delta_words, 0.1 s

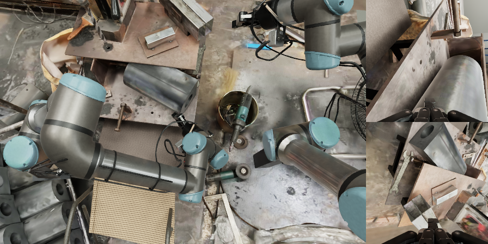R 167 623 537, -57 72 39, -82 -50 -28, 0. L -45 967 341, -55 44 71, -27 -90 35, 0. Camera 1035, -1 95 31, 100 1 0

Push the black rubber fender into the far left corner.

R right 0 close 1 L left 1 near 3 tipaway 0
